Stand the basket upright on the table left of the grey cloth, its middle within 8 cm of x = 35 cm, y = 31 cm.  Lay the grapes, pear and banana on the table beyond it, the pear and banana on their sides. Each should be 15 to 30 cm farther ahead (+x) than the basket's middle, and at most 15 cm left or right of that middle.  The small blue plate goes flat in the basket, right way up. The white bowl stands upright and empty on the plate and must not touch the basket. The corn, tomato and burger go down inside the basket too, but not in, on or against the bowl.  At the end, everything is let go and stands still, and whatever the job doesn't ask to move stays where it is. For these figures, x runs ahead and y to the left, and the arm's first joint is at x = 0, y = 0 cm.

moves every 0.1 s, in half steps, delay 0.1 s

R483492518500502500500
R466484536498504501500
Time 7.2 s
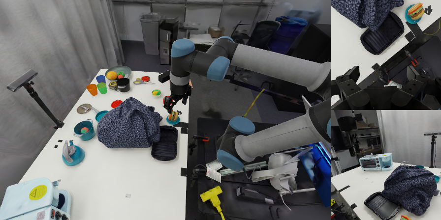C547 R509637378500600500574500567085

R431488571498508501500
R401494602496512501500
R380504628494516502494
R368514644494518502494
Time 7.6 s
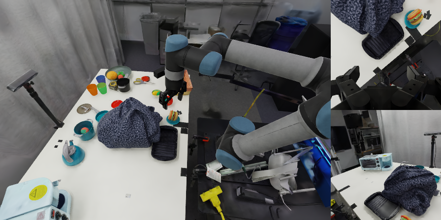C547 R500635387499600499577501564085

R383524664494520502491
R402532682492522502490
R442538696492524502493
R477542705492524502493
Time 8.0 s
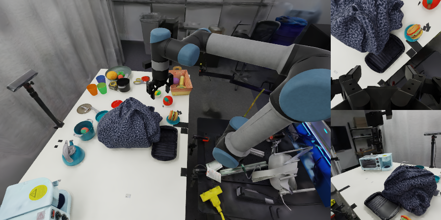C547 R487638407498600496582504557076

R517546707492524502493
R546548706492522502494
R572548700493522504494
R589548694493522504495
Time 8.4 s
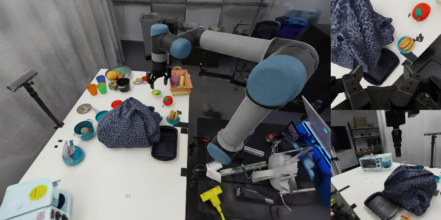C547 R488643431496600494587506549070

R604548689495520504495
R615548683495520504495
R622548679494520502494
R625548676494520502495
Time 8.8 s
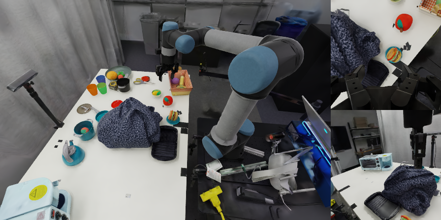C547 R499648452494600492590509542066

R627546675495520504494
R627546675495520504495
R629546675495520504495
R629546677493518504495
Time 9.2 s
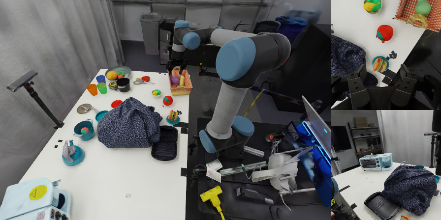C547 R514653473492599491593510534061

R629548677493518504495
R629548677493518504495
R629548675495520504495
R629548675495520504495
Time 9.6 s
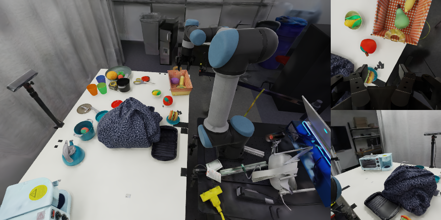C547 R531659497490599489596513526055

R628548673495520504494
R627548671496518506495
R617550659496518506495
R609550647496516506500
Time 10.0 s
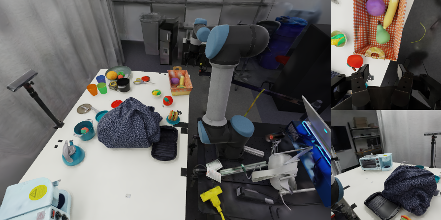C547 R544663515487599489597515519051

R593552623495514504500
R578552605495512504500
R556550574496508501500
R538548551496506501500
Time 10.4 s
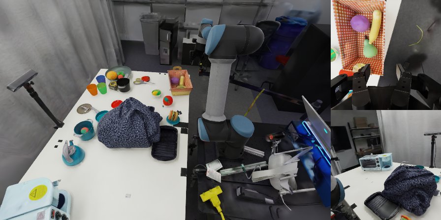C547 R556670533485598488598517512048

R522538529
R511528515
R506518506
R503510503
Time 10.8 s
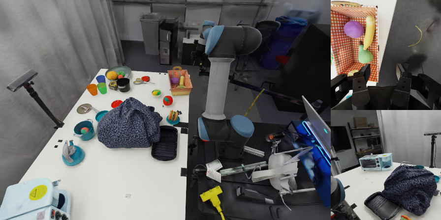C547 R559674536484598488598517511048

R503508501
R502504499
R500502500
hold
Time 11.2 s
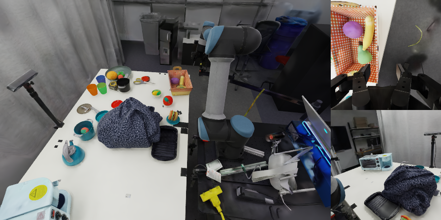C547 R559674536484598487598517510048

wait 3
R480512504
R461524509
R450550508503502501500
R443574506
R451590499
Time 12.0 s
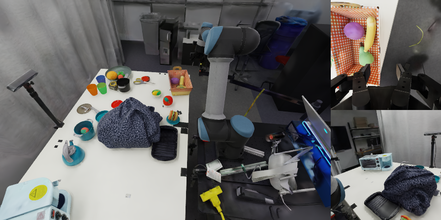C547 R555678537484598488598517510048

R460602492
R469606489
R474608485
R476610485
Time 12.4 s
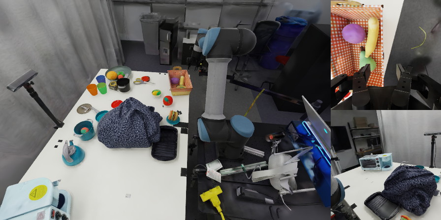C547 R551690537483598489598518509048

R478610484
R478606484
R480602483
R482588485
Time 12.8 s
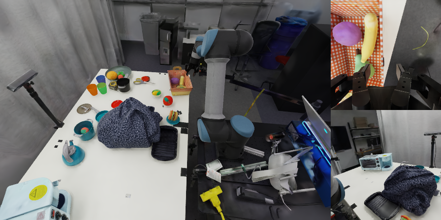C547 R548702536483598489598518509048

R485576486
R488554489
R491536492
R494520494
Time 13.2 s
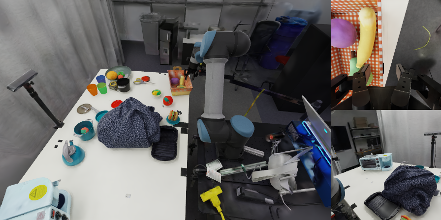C547 R547710535483598489598518509048

R494512496
R496506495498498501460
R497502497498498501460
R499498498500500500460
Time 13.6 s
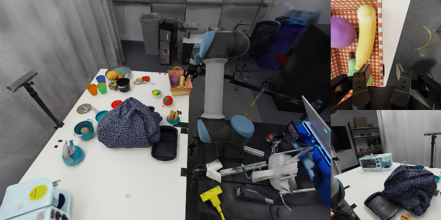C547 R546712534483598488598518510048

R500496500
R501494502500500500465
R501492502500500500480
R503492501500500500492
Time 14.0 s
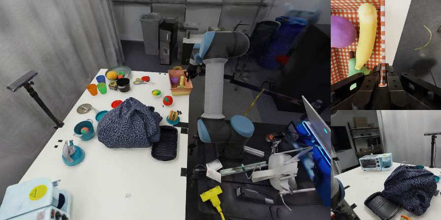C547 R546712534483598488598518510008

R503492503500500500492
R503494503500500500494
R501494504502500499494
R501494504502500499494
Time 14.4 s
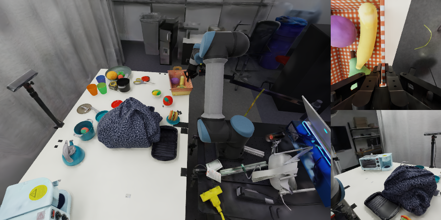C547 R546712534483598487598518510006

R501496504
hold
hold
hold
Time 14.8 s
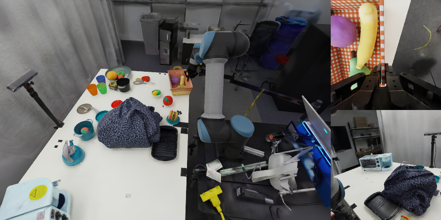C547 R546711534484598488598518510006

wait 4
R499472498
R499444496499500503494
R493396485
R486358475499500504494
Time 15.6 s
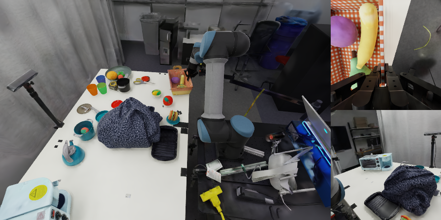C547 R546709534483598488598518510006

R473334450499502504494
R460322429500502506494
R445328402
R432340381499504504494
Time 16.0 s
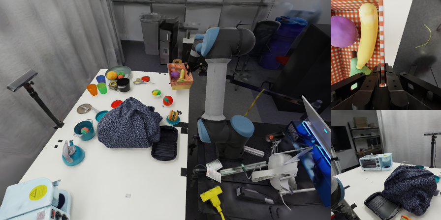C547 R544690530482598488598519509006

R421358362
R412372348
R406388335498504501494
R404400327
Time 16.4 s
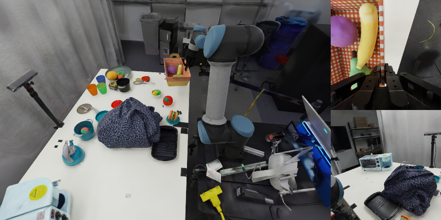C547 R534670512480597489598521508006

R402410324498504501494
R402414322498504501494
R401418320498506501494
R401418320
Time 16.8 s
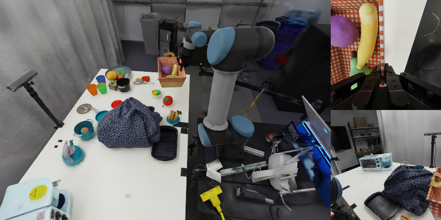C547 R522659492480597489598521506006

R400420318
R400420318497504499494
R400420318497504499494
R401420320
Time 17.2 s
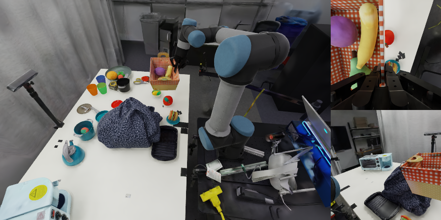C547 R510648471480597489598521504006

R402422317497506499494
R406426314
R412434308499506498494
R419444303
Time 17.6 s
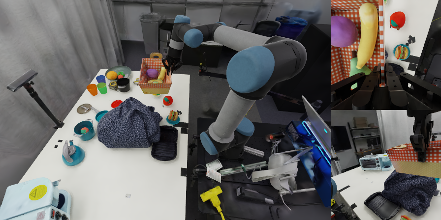C547 R500640452480597490598520502006

R429458296500506500494
R438470291
R454490288498506501494
R465504284498506501494
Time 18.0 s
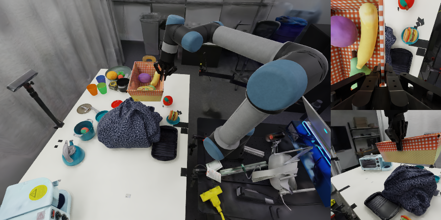C547 R491634428480597491598520499006

R482524285497506499494
R495540285
R509558291499506498494
R521572295
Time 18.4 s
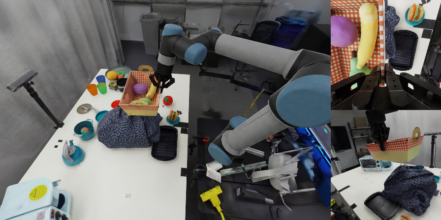C547 R487635403480597491598520497006

R535588303500506500494
R545598309
R553606314
R558610317498504501494
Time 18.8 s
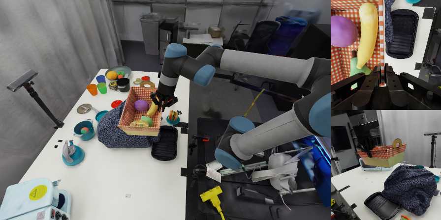C547 R490645379479597491598520495006

R560614318498504501494
R561614320498506501494
R561616320
R562616322
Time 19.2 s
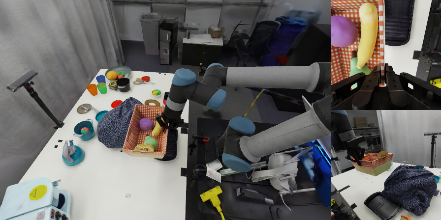C547 R497658357479597491598521493006

R564616321500504500494
R564616321
R564618323500504500494
R564622328500506500494
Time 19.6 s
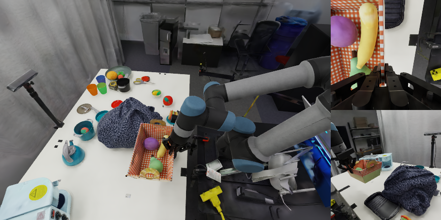C547 R504672333478597492597522491006

R560632342
R554642356
R547648386
R538654410
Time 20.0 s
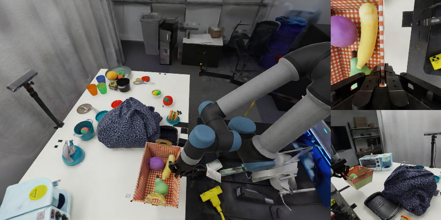C547 R510688314477597492597522488006

R528644438
R520634460
R516608478
R513586487
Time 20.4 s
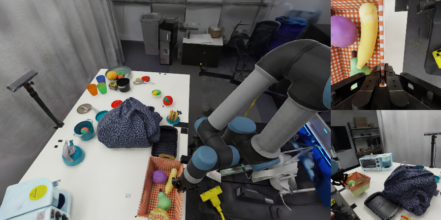C547 R513704307477597492597522488006

R509558495
R508538498
R506524500
R506514500
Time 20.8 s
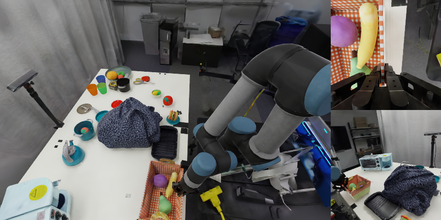C547 R513710306477597492597522488006

R506510500
R506508500
R506506500
R504504501
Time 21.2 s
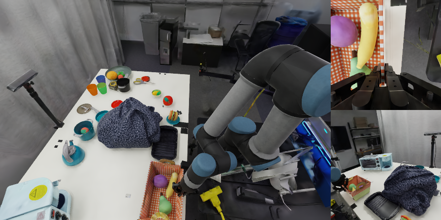C547 R514711306477597492597522488006

hold
hold
hold
hold
R500500500500502500525
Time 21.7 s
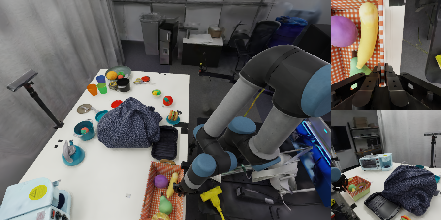C547 R514712306478597492597521488006

R500498500500502500525
R500498500500502500525
R500498500500500500525
R505470503500500500515
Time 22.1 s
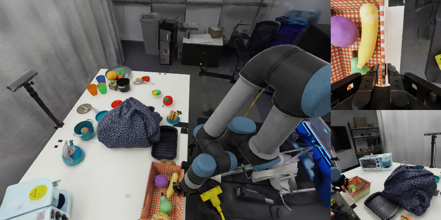C547 R514712307478597492597521488030

R509444503500498500500
R504404507502480493506
R497374511501462485506
R481380513505440475513
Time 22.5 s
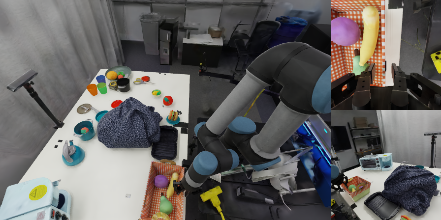C547 R515704307480598492598519492031

R466392513506424468513
R451420512510412465515
R440442511513406464514
R434462509518402465515
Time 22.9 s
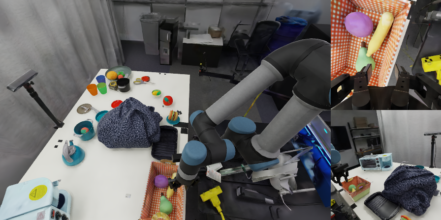C547 R512693308493599492598508519043

R427478509522402465514
R423492510525400469515
R422500511530400469514
R422506511533400472515
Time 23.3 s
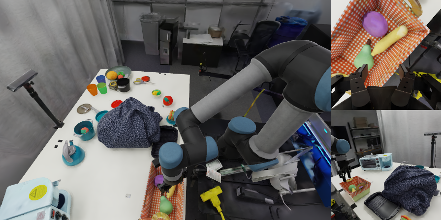C547 R503690310511599503579490560058

R419510510534398476514
R423512510536404480514
R425512510535408484513
R434514509532418489511
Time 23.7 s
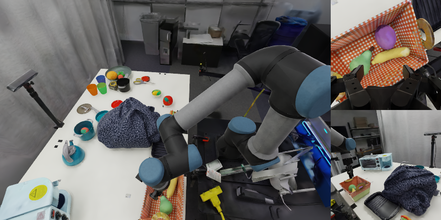C547 R493691311514596523547473584071

R442514509529428493509
R454518509523444494506
R465520509518458496505
R477516506510474499500
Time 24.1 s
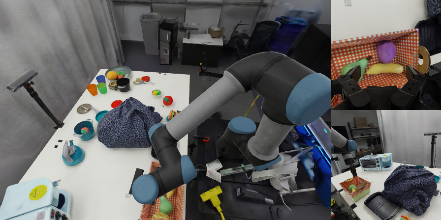C547 R488692312509593536523463590081

R484512503506484498500
R492508501502492499500
R494506500
R496504499
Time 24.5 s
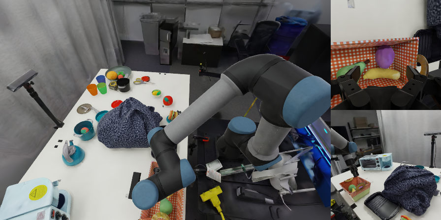C547 R486694313507591540516459590082

R497504499
R497504499
hold
hold
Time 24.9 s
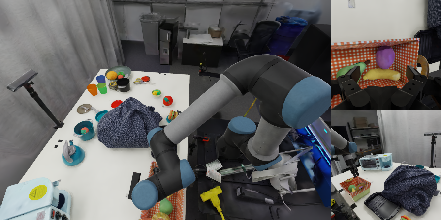C547 R485694313507591540515459590082

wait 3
R508516512500510500500
R514534525500520500500
R521562537500526500500
R524584549502530499500
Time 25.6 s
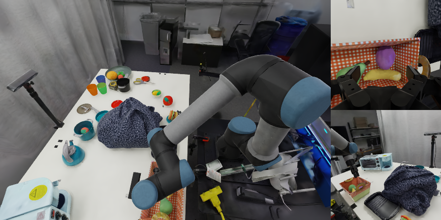C547 R486696314508591540519460590082

R523596551502524499500
R522600549502516499500
R520600548500510500500
R519600546
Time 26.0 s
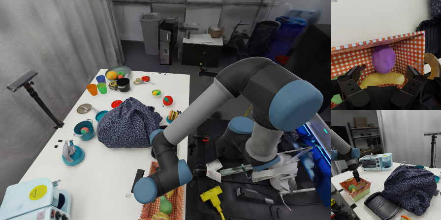C547 R488708320512591539527459587082

R518594542
R516588541
R514574535
R512562530
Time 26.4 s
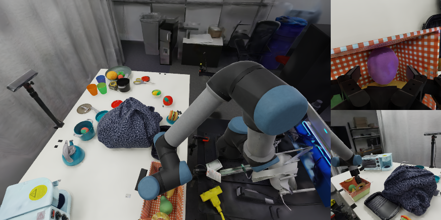C547 R490719324512592539528460587082

R509544522
R507528515
R506516511
R506508506
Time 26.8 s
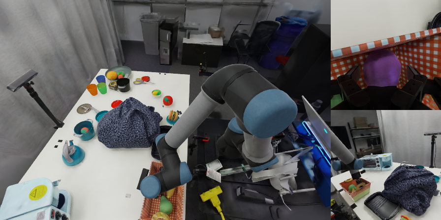C547 R490723327512592539528460587082

R506504504501500497460
R504502505501500497460
R503500503501500497460
hold
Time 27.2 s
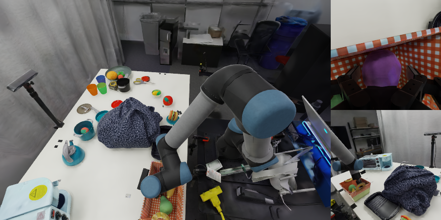C547 R491724327512591539528459587069

R501498502500500500460
R500498500500500500460
R499498498500500500460
R499498498500500500460
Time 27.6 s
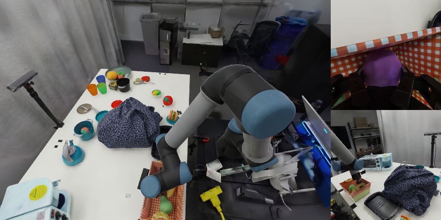C547 R491724327513591539528459587054

R499498498500500500460
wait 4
R494472487
R492444475
R486400456
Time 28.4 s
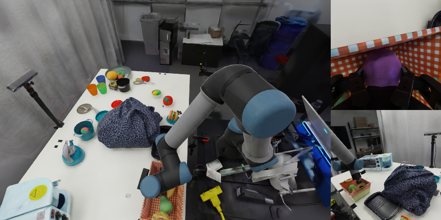C547 R491723327513591539528459587054

R481364443
R478336432
R477318423
R453324440
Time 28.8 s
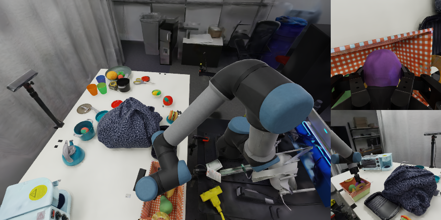C547 R488709321513591539528459587054

R430336460498502501490
R396392509498504501490
R371446549498506501490
R353494584500508500490
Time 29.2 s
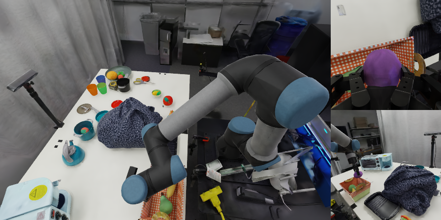C547 R481690316513591539528459587054

R341530607500508500490
R340556616500508500490
R343574619500508500490
R355596611500508500490
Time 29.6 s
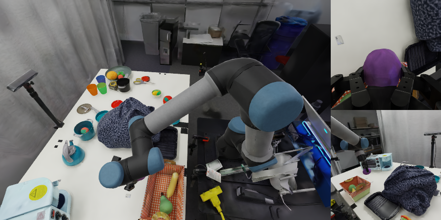C547 R462691326514591538531459586054

R367614602500506500490
R393630584
R415640568500504500490
R442638548
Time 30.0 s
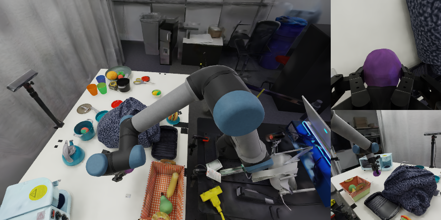C547 R445705339515591538534460585054

R463630533
R478608522
R488586514
R494558508
